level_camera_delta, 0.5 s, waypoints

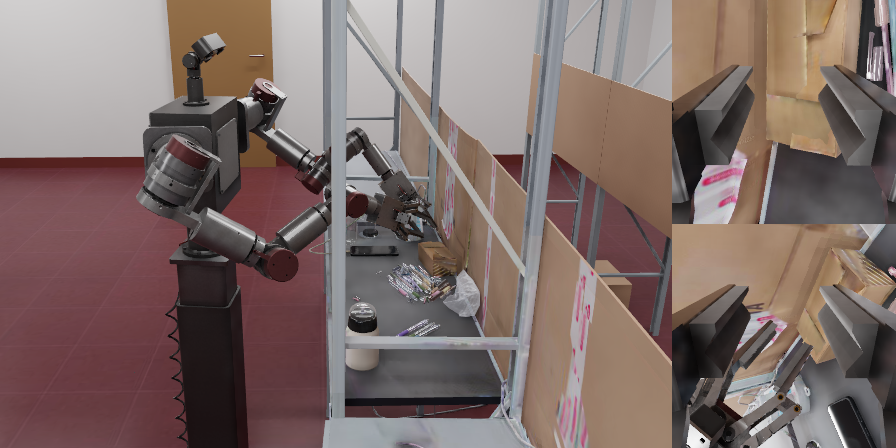R 248 674 1830, 71 46 54, -33 89 -32, 40. L 279 728 1947, 59 80 -13, -80 57 -18, 37. Camera 855, 0 34 94, 100 0 0

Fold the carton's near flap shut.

R497495497500500500505 L497493501500500499508
